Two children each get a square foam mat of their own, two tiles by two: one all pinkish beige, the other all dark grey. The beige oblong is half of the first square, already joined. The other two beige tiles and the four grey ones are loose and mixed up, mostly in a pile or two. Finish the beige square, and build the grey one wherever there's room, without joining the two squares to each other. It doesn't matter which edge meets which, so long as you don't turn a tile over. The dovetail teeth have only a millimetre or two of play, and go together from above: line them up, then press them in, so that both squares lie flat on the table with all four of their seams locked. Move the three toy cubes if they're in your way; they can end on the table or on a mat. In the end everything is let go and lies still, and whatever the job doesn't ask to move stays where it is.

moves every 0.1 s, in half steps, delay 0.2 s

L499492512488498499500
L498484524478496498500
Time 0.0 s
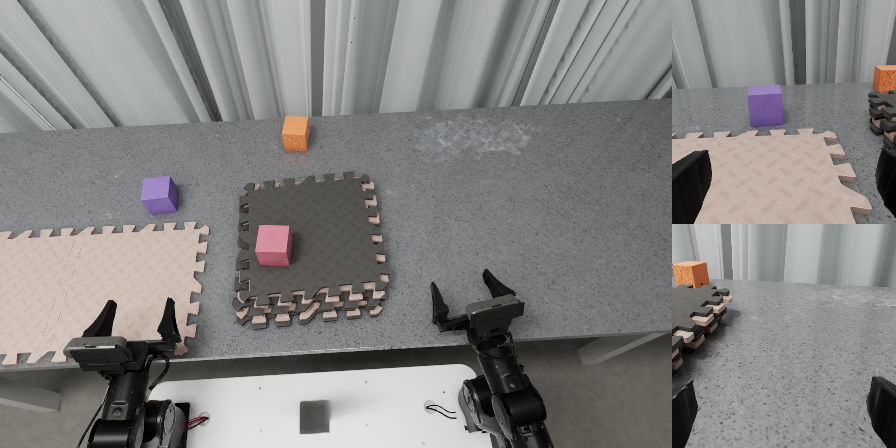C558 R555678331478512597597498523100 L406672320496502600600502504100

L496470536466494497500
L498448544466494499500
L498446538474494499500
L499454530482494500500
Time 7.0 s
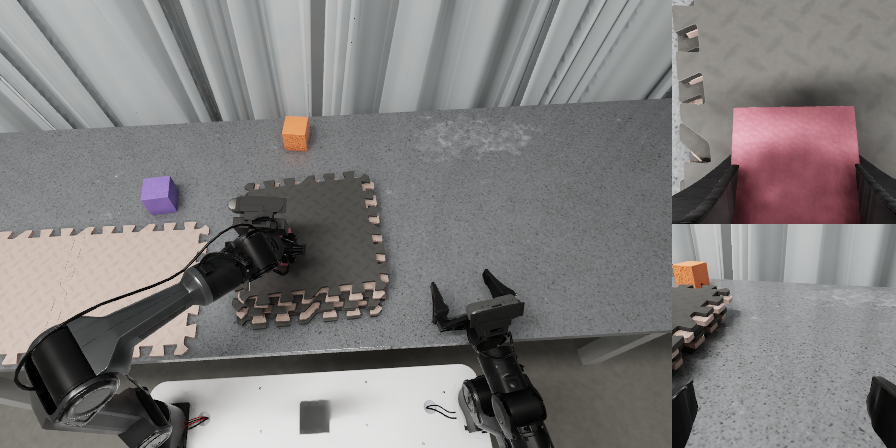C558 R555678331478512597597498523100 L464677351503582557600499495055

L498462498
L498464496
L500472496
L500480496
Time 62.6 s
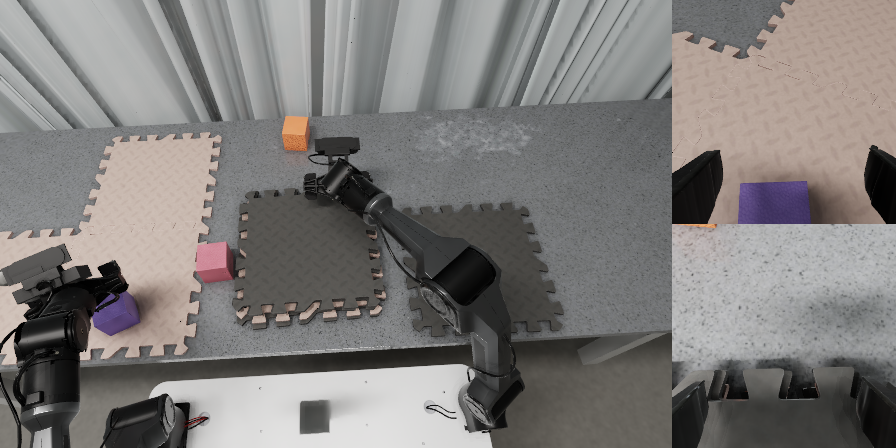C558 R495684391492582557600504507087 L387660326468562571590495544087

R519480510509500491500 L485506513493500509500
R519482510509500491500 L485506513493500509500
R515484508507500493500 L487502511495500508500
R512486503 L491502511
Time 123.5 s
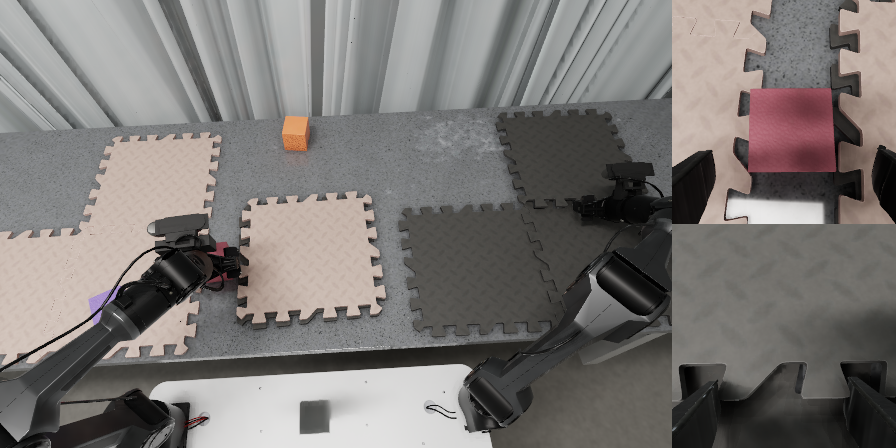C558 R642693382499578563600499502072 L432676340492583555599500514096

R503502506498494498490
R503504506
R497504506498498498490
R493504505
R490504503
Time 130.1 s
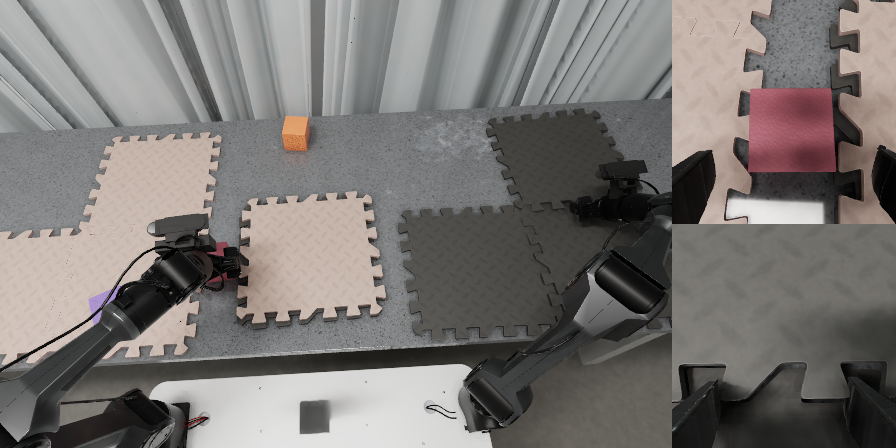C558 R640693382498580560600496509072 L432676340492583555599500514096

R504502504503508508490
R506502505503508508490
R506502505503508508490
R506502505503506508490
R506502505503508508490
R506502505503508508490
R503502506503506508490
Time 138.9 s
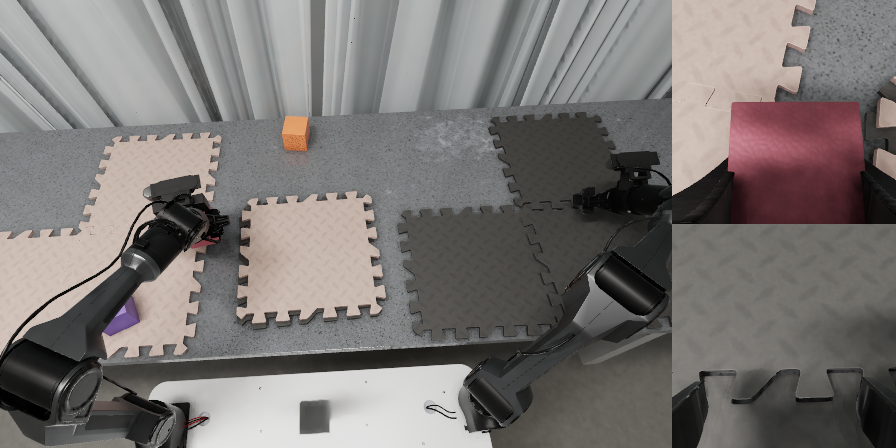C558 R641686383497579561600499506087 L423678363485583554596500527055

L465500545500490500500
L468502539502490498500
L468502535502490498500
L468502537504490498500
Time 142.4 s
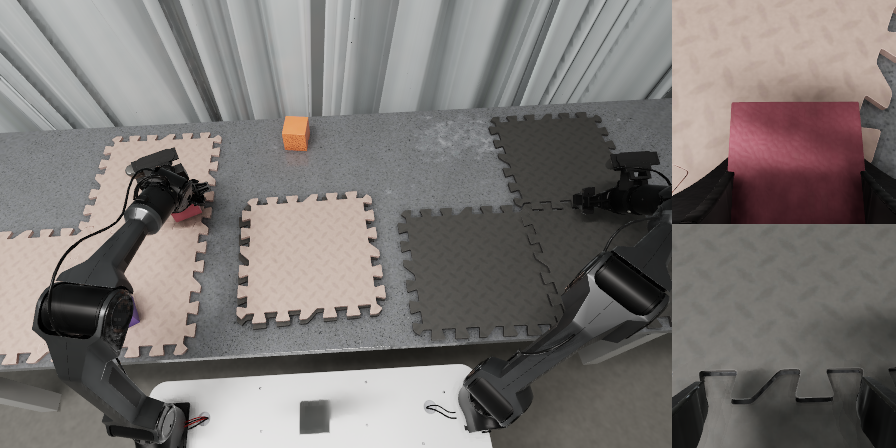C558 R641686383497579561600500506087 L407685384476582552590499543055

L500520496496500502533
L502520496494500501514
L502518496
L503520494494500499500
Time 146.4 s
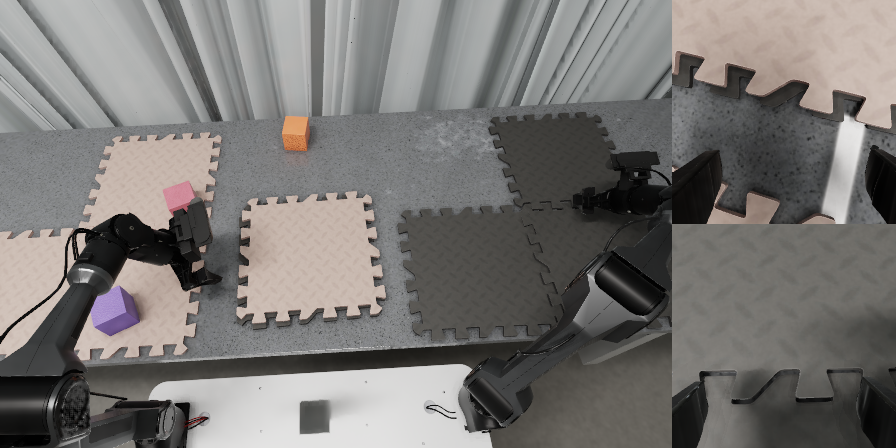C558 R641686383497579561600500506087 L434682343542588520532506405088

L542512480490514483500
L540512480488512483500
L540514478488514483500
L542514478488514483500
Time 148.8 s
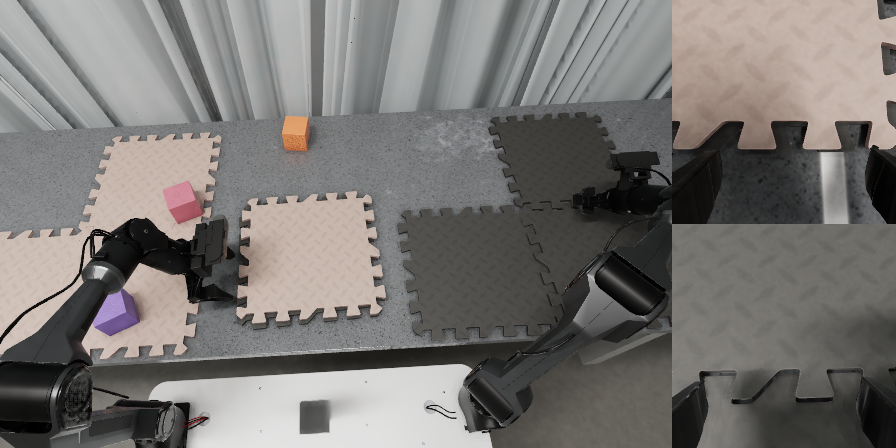C558 R641686383497579561600500506087 L443686336551586504508500400088

L511524507
L507520507
L503520506
L502520504
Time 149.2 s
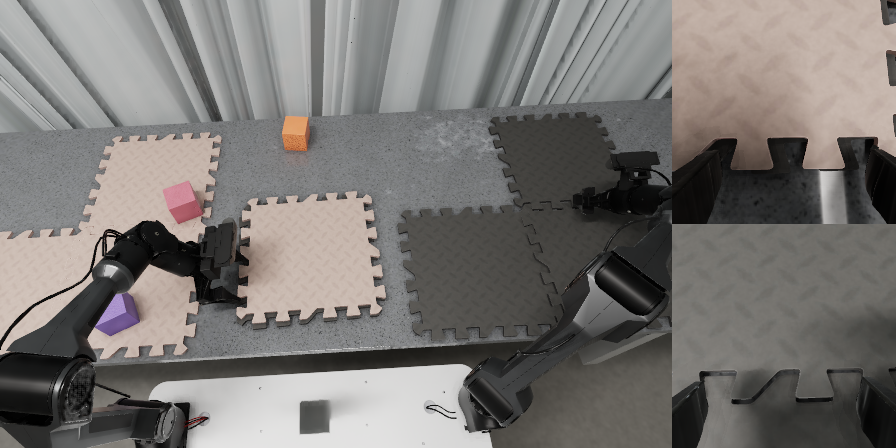C558 R641686383497579561600500506087 L446689336551586503507499400088

L500520504
L498516504
L498510504
L498506504
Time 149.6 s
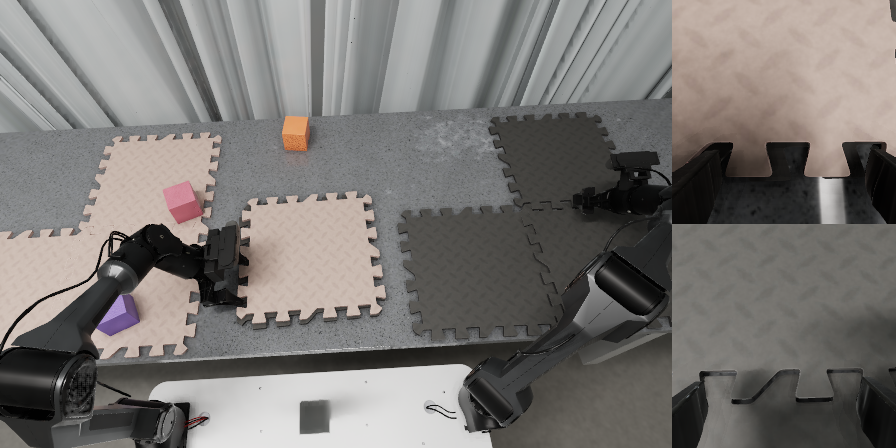C558 R641686383497579561600500505087 L446692336551586503508499400088

L498504504
L498504504
L498504504
L498502504
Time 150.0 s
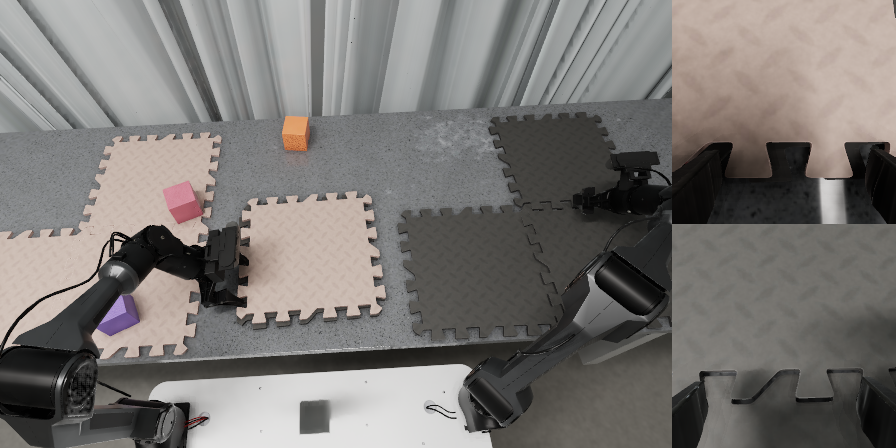C558 R641686383497579561600500505087 L446693337551586503508499400088

hold
hold
hold
L498502500500500500474
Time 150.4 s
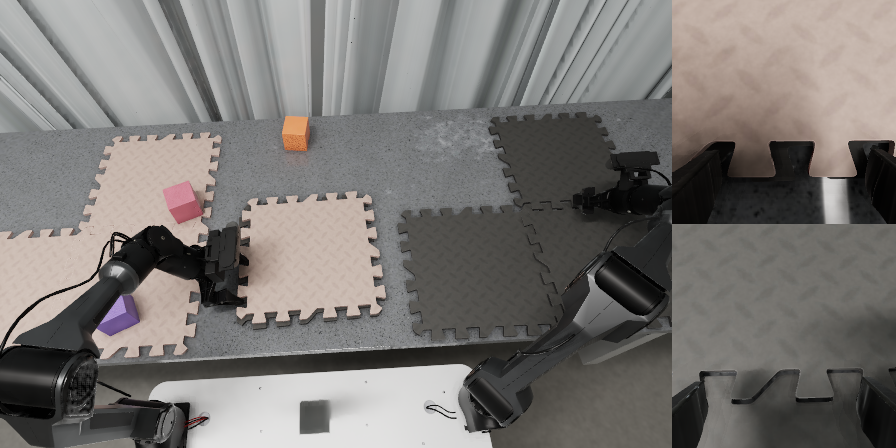C558 R641686383497579561600500505087 L446693337551586504508500400087

L498500500500500500474
L498500500500500500485
L500500500500500500489
L500500500500500500489
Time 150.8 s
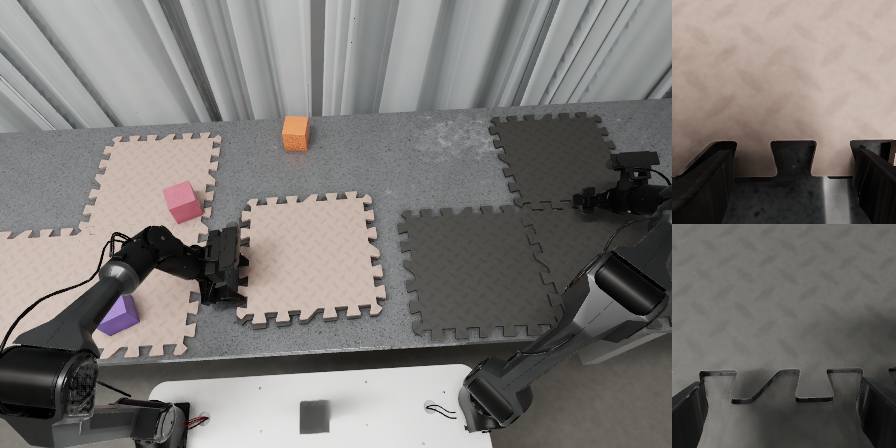C558 R641686383497579561600500505087 L446693337551586504508500400073

L500500500500500500489
L500492500
L500484500
L500470498
L500458498
L500462500
L500472500
L500482500
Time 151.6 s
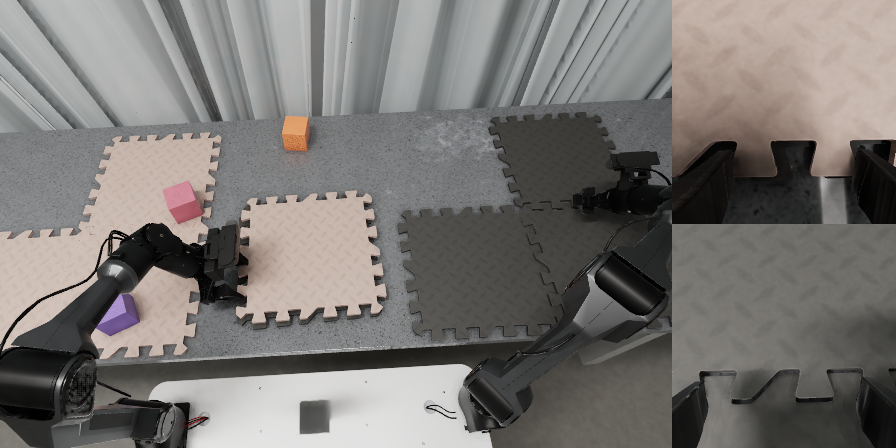C558 R641686383497579561600500505087 L446691337551586503508499400073

L498484500
L498484502
L500484502
L500488502
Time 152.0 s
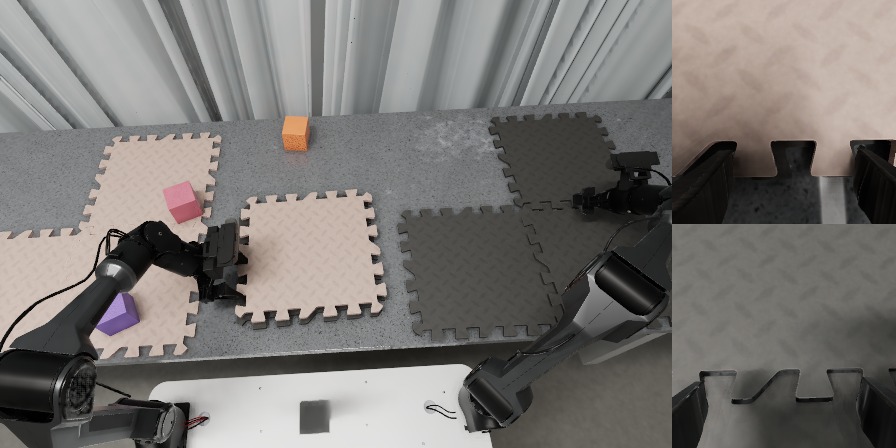C558 R641686383497579561600500505087 L446690337551586503508499400073

L500492502
hold
hold
hold
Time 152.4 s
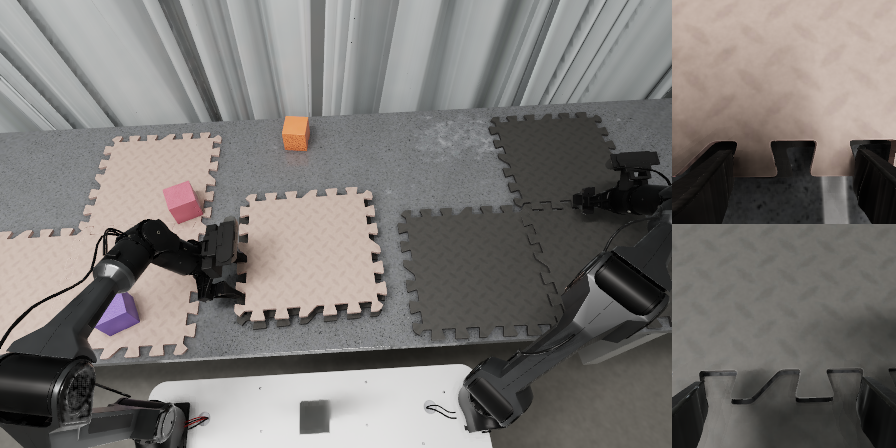C558 R641686383497579561600500505087 L446688337551586504508500400073

hold
L499488508500496500490
L498476516502490500490
L495462528500482500490
L492454535500476498490
L490454539500472498490
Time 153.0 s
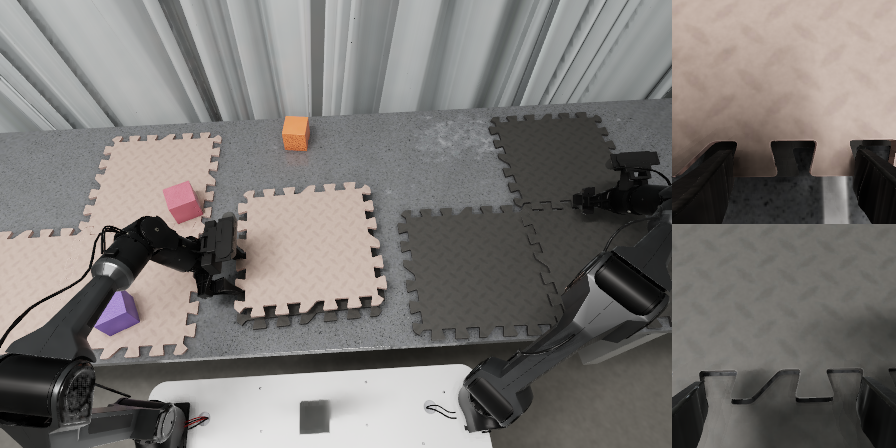C558 R641686383497579561600500505087 L446685339551586506512500401073

L486458539500470498490
L480462540500470498490
L478464542500468498490
L474468544502468498490
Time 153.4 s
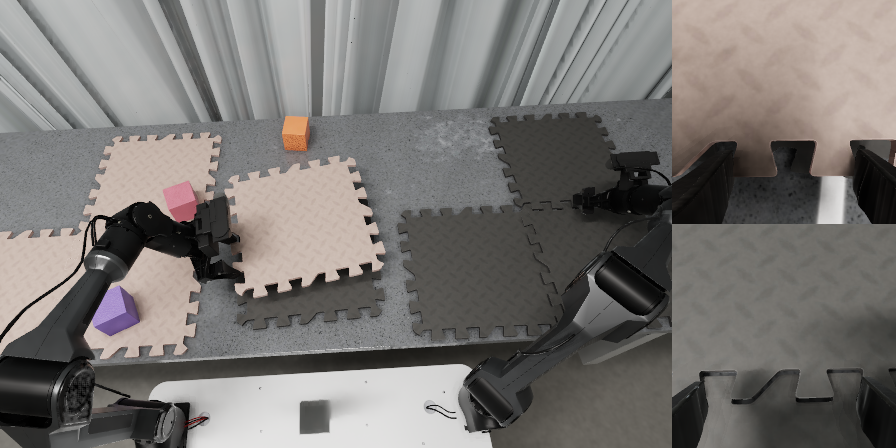C558 R641686383497579561600500505087 L445677345550585514526500404073

L471470545502468498490
L467474547502468498490
L465474547502468498490
L459476546504468496490
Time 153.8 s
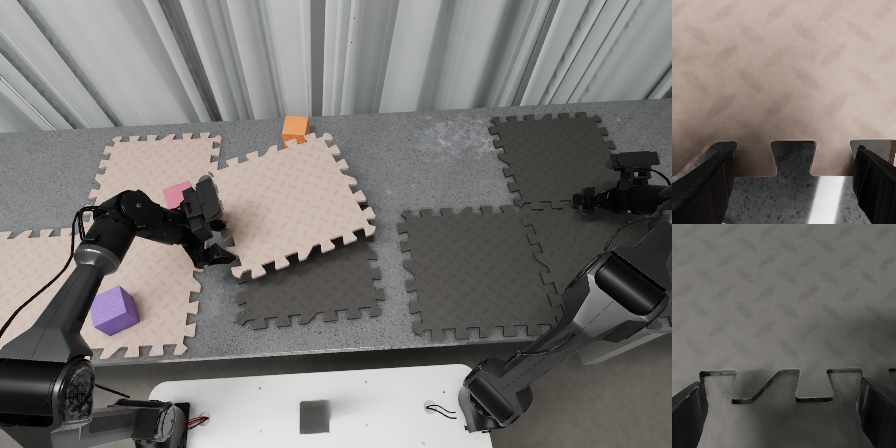C558 R641686383497579561600500505087 L441671350548585521541499409073

L455478548504468496490
L449480547506470497490
L443482549509470495490
L437486544509470495490
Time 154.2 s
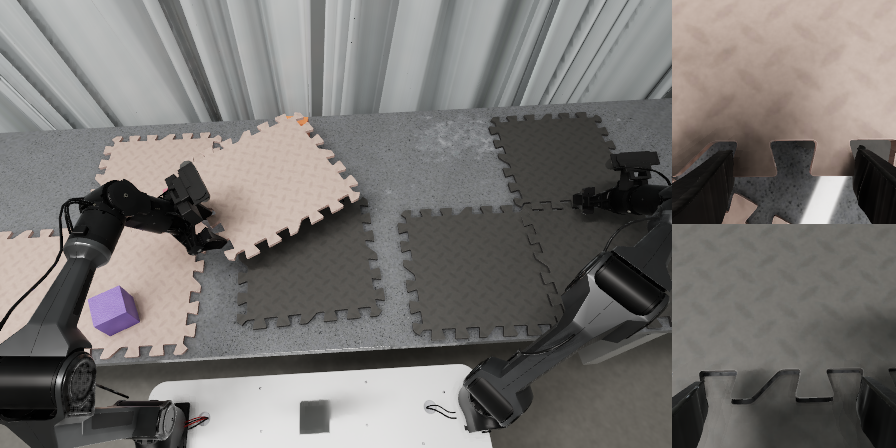C558 R641686383497579561600500505087 L436668355546584528554498416073

L435486544511470495490
L436488542513472493490
L436488542515474493490
L432492537515474493490
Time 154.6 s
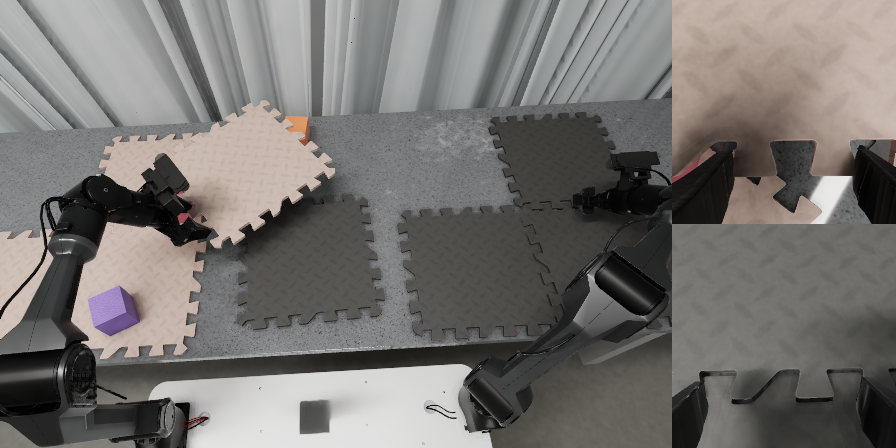C558 R641686383497579561600500505087 L425667360543583535566498425073

L430494535515476495490
L431498531514476497490
L429502527512476497490
L429504523512476497490
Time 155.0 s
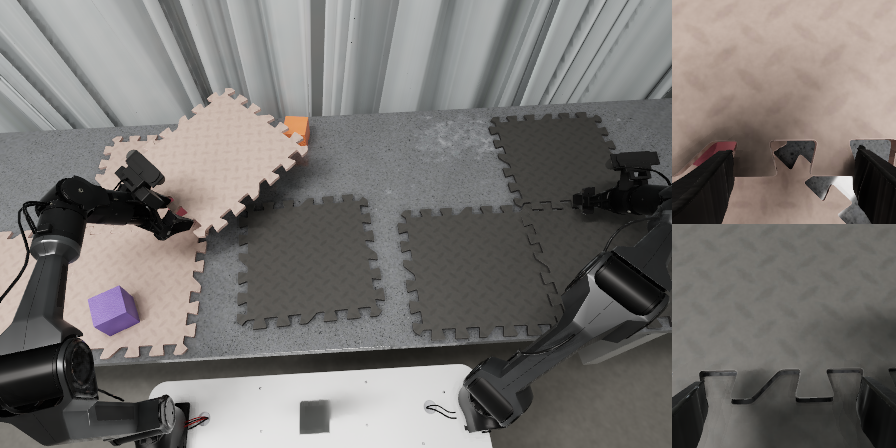C558 R641686383497579561600500505087 L416666363541580543574498433073

L428504521510476497490
L428504519510474499490
L428504519510472499490
L426504517510470501490
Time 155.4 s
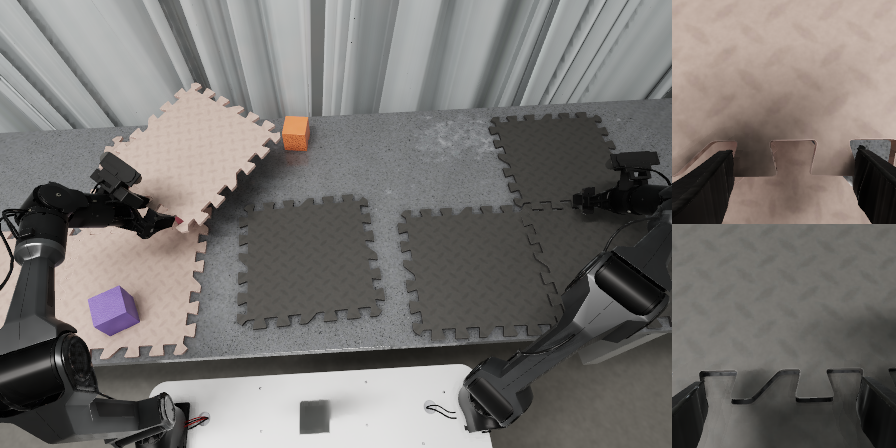C558 R641686383497579561600500505087 L406666364537579549581498441073

L424504515508470501490
L424504515508468501490
L422504514506466501490
L422504512506466501490
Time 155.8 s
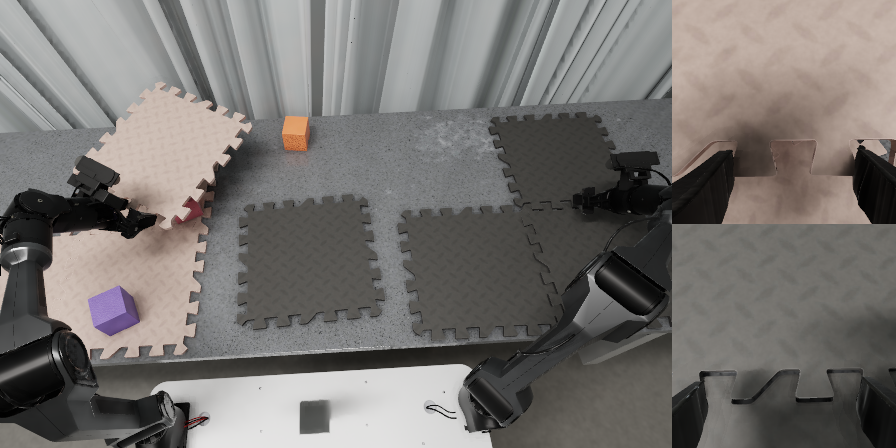C558 R641686383497579561600500505087 L394667365530578555589499454073

L420504512506466503490
L418502512504466504490
L416502512503468506490
L414500512503468506490
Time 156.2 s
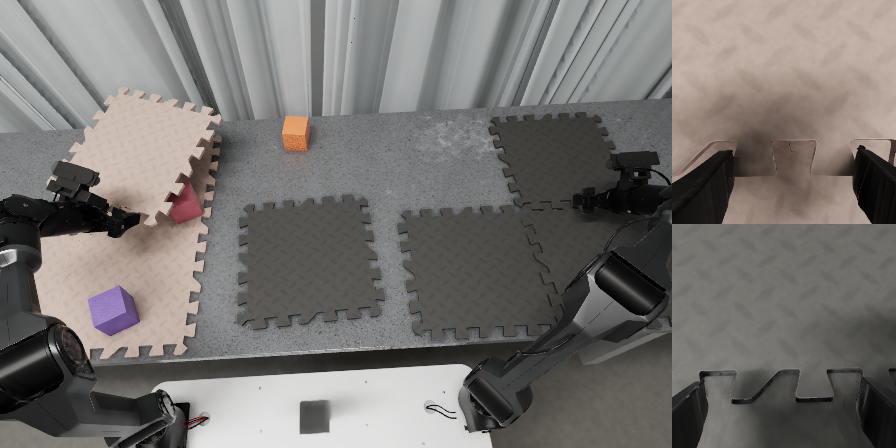C558 R641686383497579561600500505087 L386669365523578558594497467073

L412498511505470509490
L412496513505472509490
L412496513505474511490
L412496513505476511490
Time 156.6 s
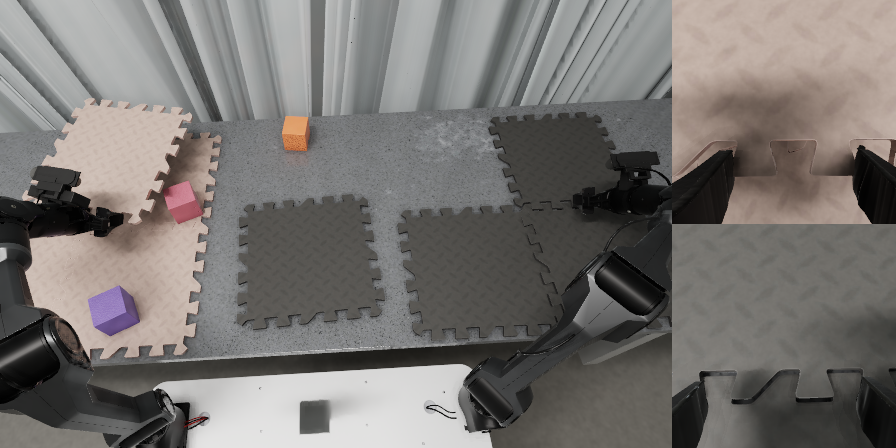C558 R641686383497579561600500505087 L375671365515579559598496480073

L412496511505478511490
L412498511505480511490
L413498509505482511490
L415498510505482513490
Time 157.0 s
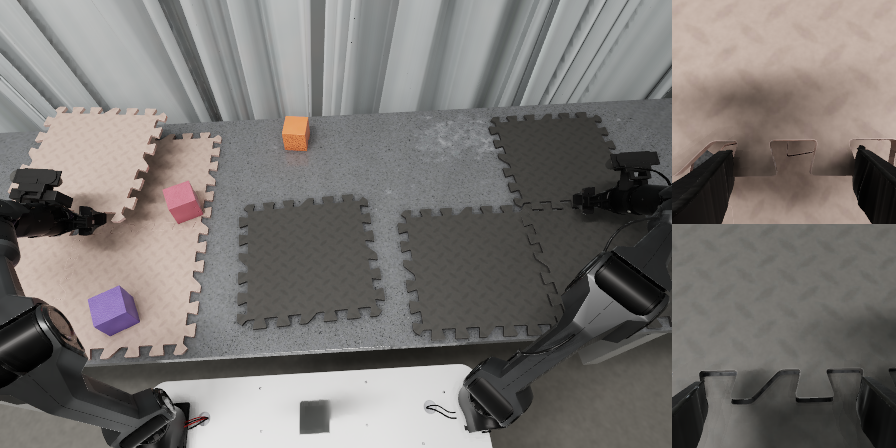C558 R641686383497579561600500505087 L365673366510581558599495490073

L415496510503484512490
L415494510503486512490
L415494508503488512490
L419496504501490510490
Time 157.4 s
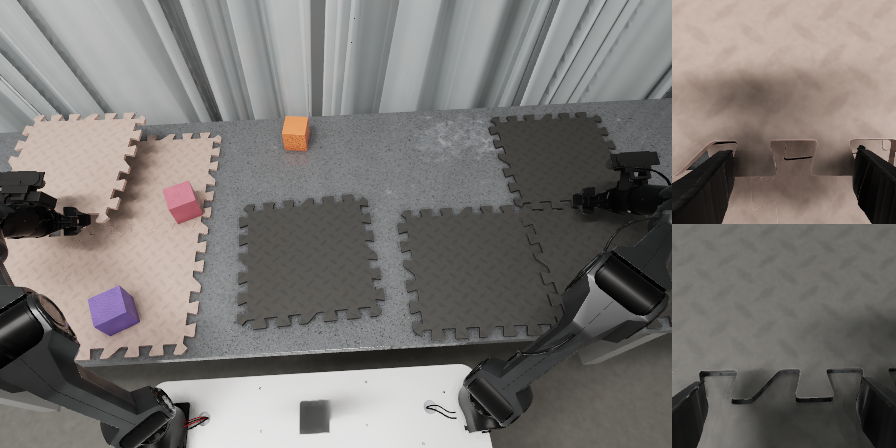C558 R641686383497579561600500505087 L354677367505582557600496497073

L421496504501492510490
L441490502501494512490
L447488503501494512490
L449486503501496512490
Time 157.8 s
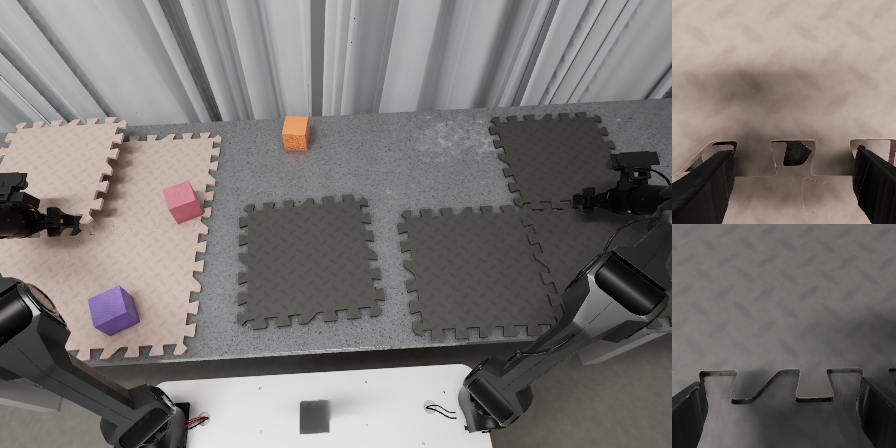C558 R641686383497579561600500505087 L342681368503584555600495502073

L449484505501496512490
L458480502501496512490
L464478502501496512490
L466476503501496512490
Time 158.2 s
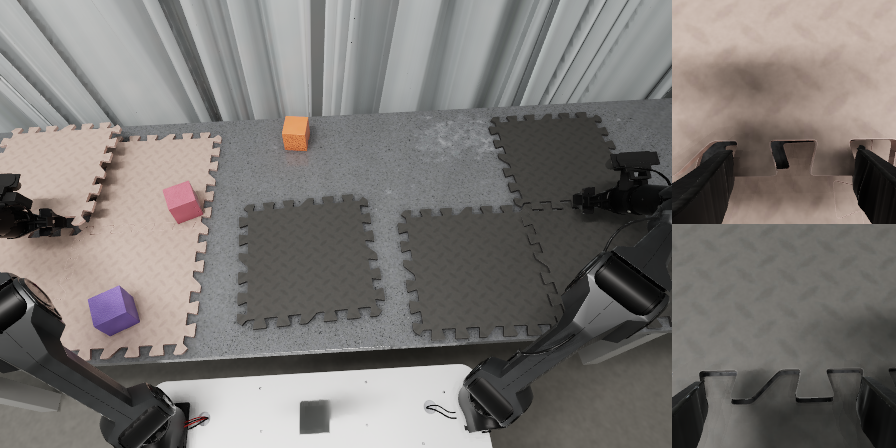C558 R641686383497579561600500505087 L337683368503585553600496502073

L466476503501496512490
L466476503503496512490
L466474501503496510490
L466472503503496512490
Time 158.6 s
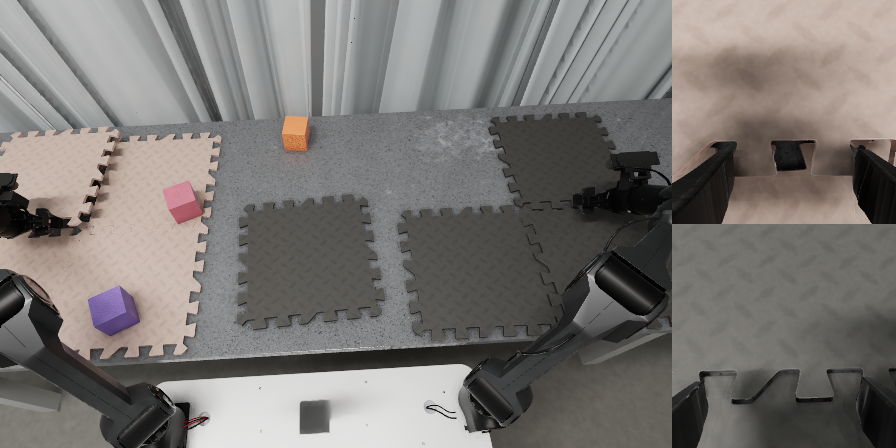C558 R641686383497579561600500505087 L335684369503587550600496502073

L468472501503496512490
L476470502503496512490
L480468500505496513490
L482466500507496513490
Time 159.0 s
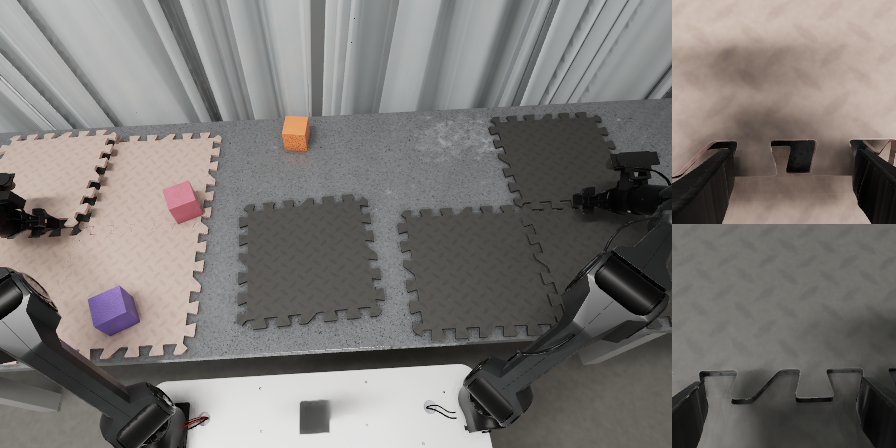C558 R641686383497579561600500505087 L332686369503588548600495502072

L484464500507496513490
L484464500507496513490
L484464500507496513490
L486466501507498513490
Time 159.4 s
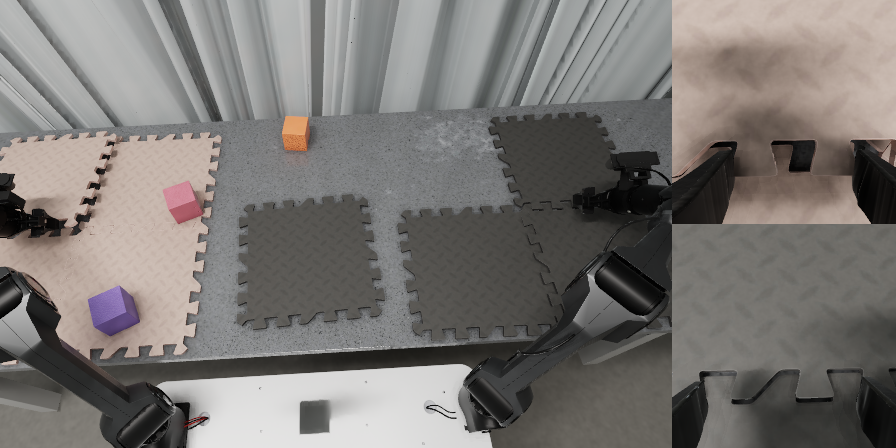C558 R641686383497579561600500505087 L331686369503588547600495503072

L488470503507498511490
L490478503505498507490
L494488501
hold
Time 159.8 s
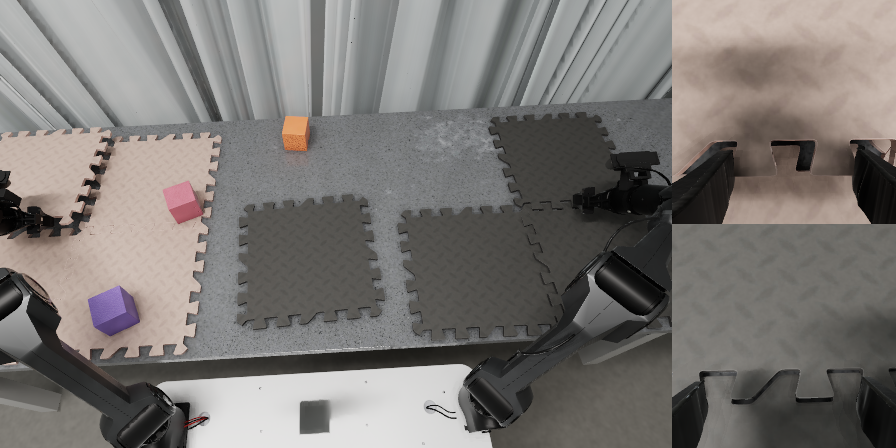C558 R641686383497579561600500505087 L330682369499587549600500504072

hold
hold
L498514500500500500508
L496526500
L494544497
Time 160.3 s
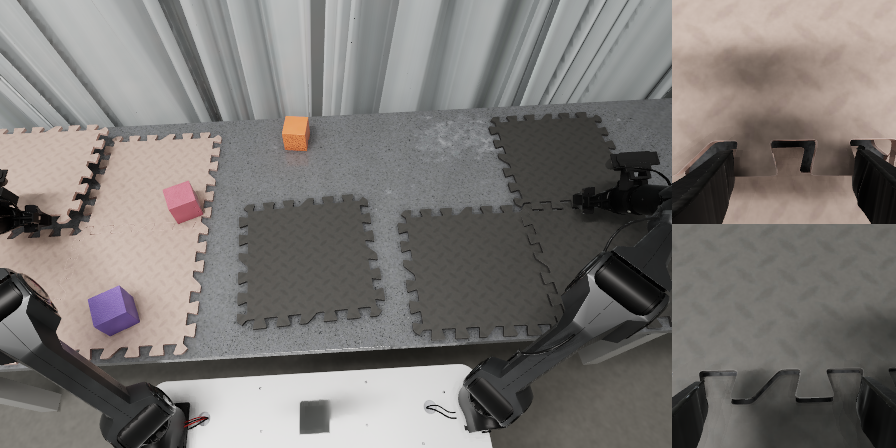C558 R641686383497579561600500505087 L329682369498587550600500504072

L496554498
L498548500
L502534502
L506526503
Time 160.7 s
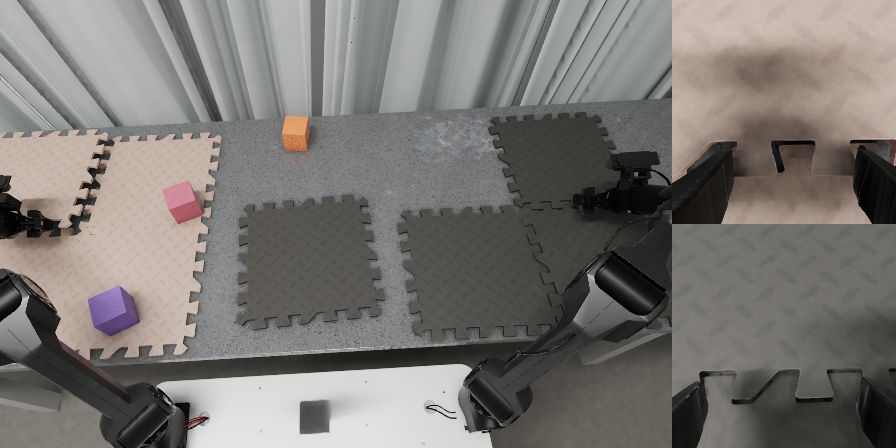C558 R641686383497579561600500505087 L328686369496587550600502504073

L506522499496500496500
L507520493494502495500
L507520495494500495500
L507520495494500495500
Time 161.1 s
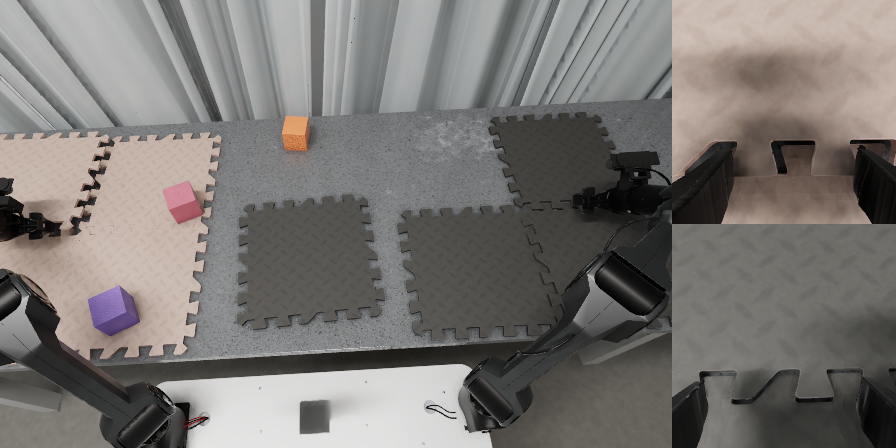C558 R641686383497579561600500505087 L327687369495587550600503504073

L506520497494500495500
L508520501494500495500
L508518505496500496500
L507518507496500496500
L507518509496502496500
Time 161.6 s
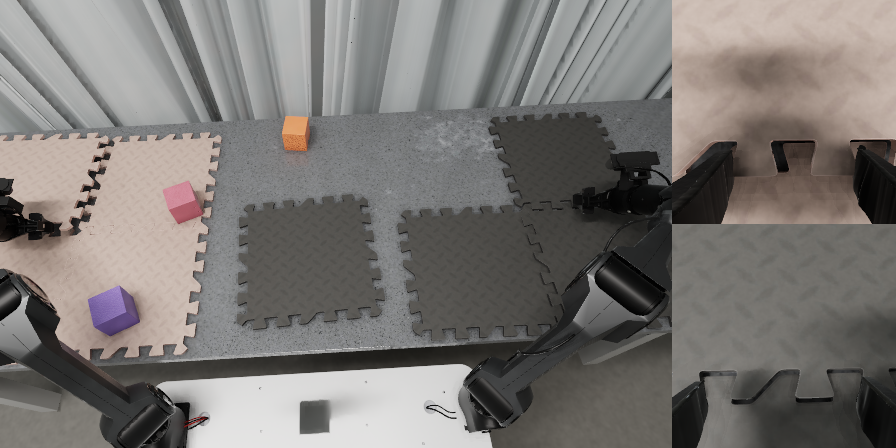C558 R641686383497579561600500505087 L327688368495587549600503505073

L507516509496502496500
L508514505496504496500
L508514499496504496500
L511516495496504496500
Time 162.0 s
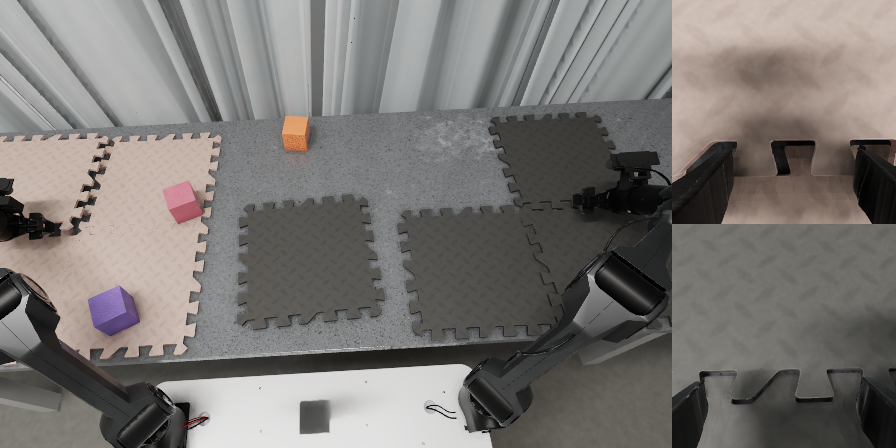C558 R641686383497579561600500505087 L327688369495587549600503505073

L511516491494504495500
L511516489494504495500
L511516489496502496500
L511516491496502496500
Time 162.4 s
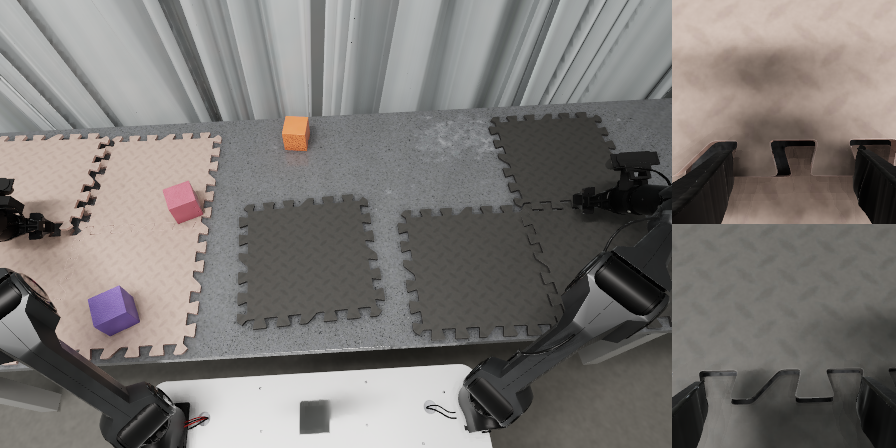C558 R641686383497579561600500505087 L327688369495587549600503504073

L509512495
L508508503
L507508507
L508508505
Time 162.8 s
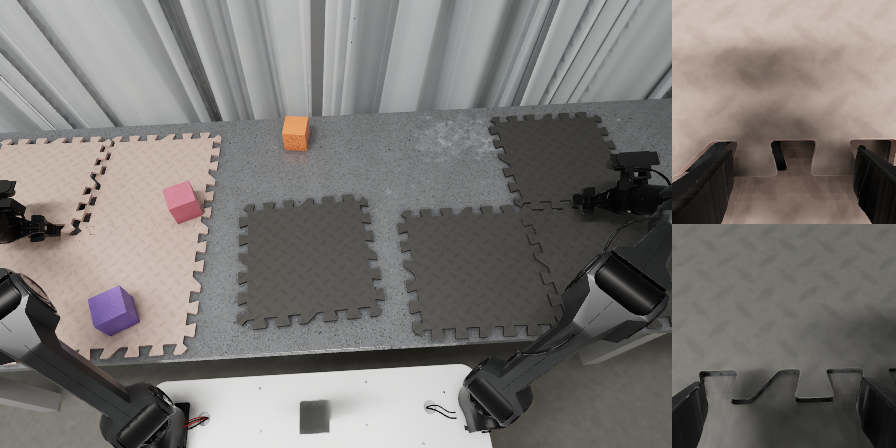C558 R641686383497579561600500505087 L327689368496588548600502504073

L506508503
L506508503
L506508503
L506508503
L506508503
L506508503
L504508500
L504506500
L504504500
L504504498
L502504498
L502504498
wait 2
L504500500
L508498503
L506498501
hold
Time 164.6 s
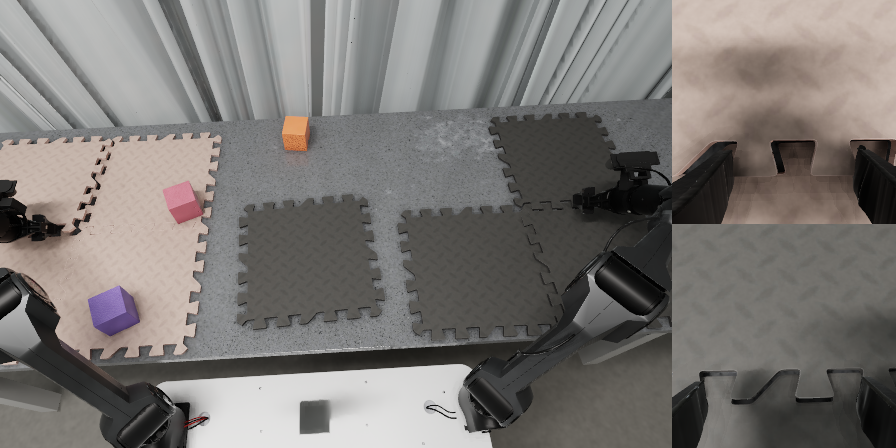C558 R641686383497579561600500505087 L328690368497588548600501504073

L500498498
L500500496
L498500498
hold
L498496502
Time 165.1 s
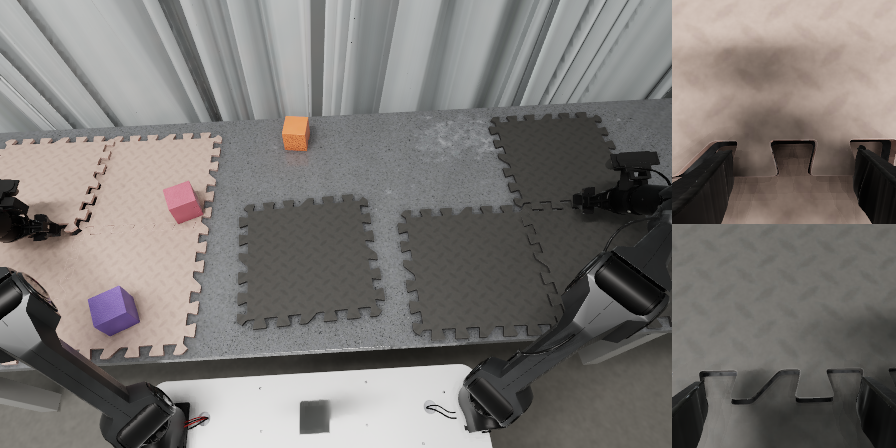C558 R641686383497579561600500505087 L329690369498588547600501504073

L498498502
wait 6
L494506497500498502490
L492514495
L492512495
L494508495502500502490
L500506496
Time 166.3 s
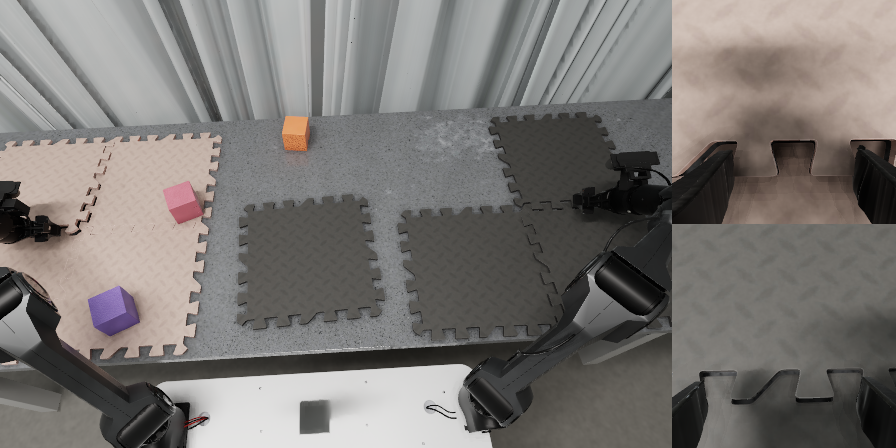C558 R641686383497579561600500505087 L329691368497588547600501504073

L506506497502498500490
L508506497502496500490
L510504499
L506502501
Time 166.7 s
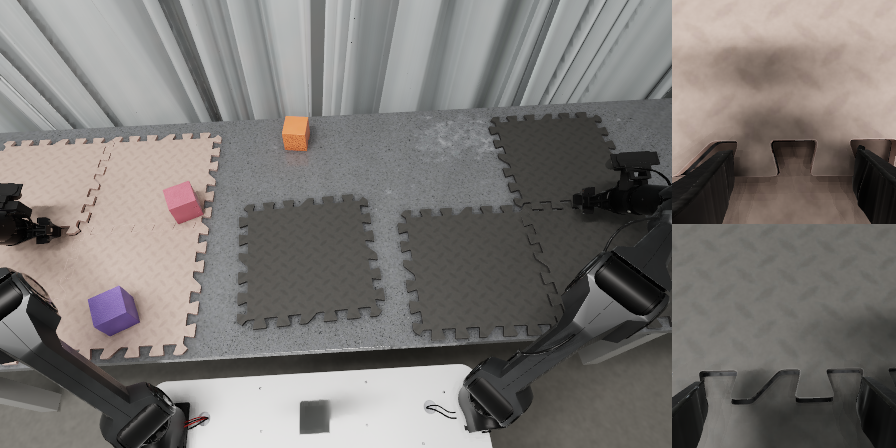C558 R641686383497579561600500505087 L329692368496588548600502505072

L502502500
L496502500502500498490
L492502499502502498490
L490502499
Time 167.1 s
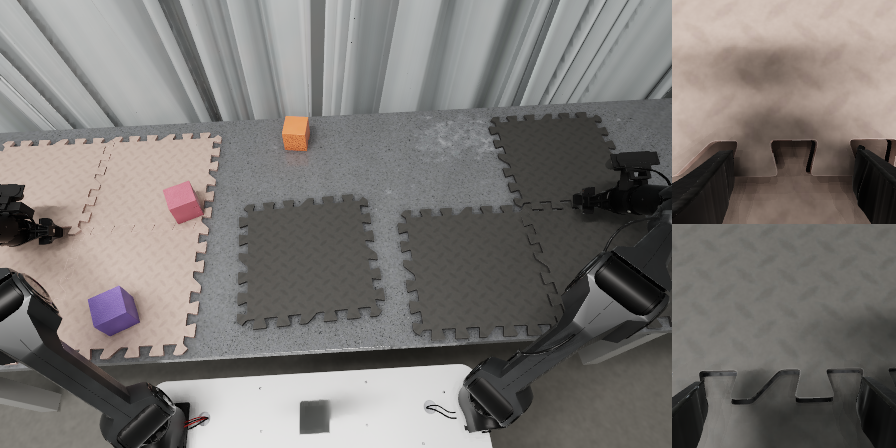C558 R641686383497579561600500505087 L329692368495587548600503506072

L492504499
L494504497
L498504498
L504504500
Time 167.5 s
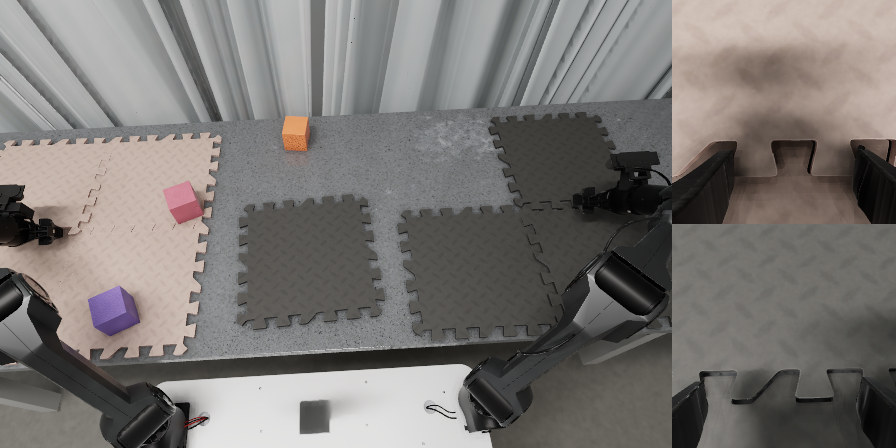C558 R641686383497579561600500505087 L329693368495587549600503504072

L508504501502498498490
L506504501
L504502500
L500502502
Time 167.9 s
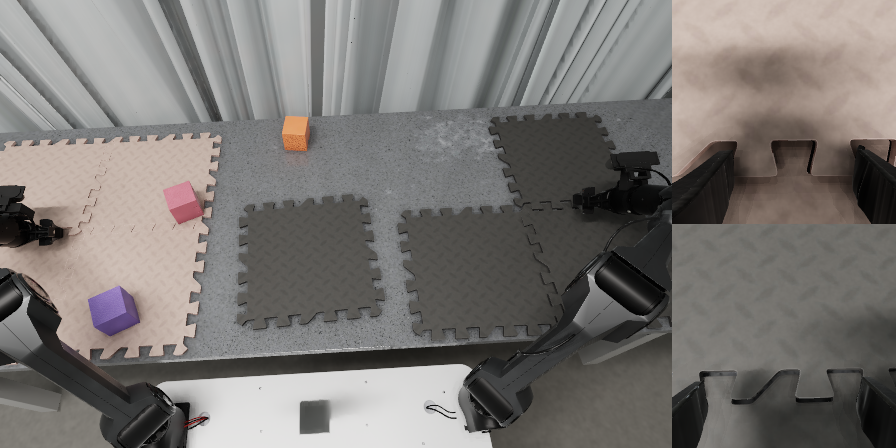C558 R641686383497579561600500505087 L329693368495587549600503505072

L496502502
L494502501500502496490
L492502499
L496504500
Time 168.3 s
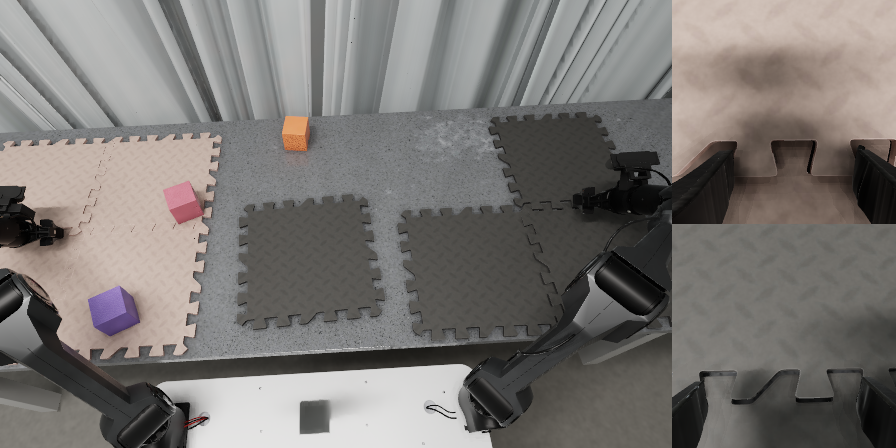C558 R641686383497579561600500505087 L329693368495587549600503505072

L500504500
hold
hold
hold
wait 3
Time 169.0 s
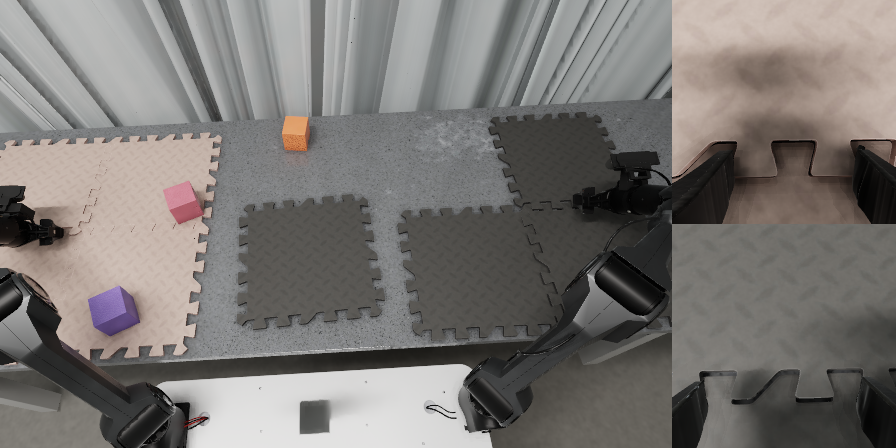C558 R641686383497579561600500505087 L329693368496587549600503504072

hold
hold
hold
hold
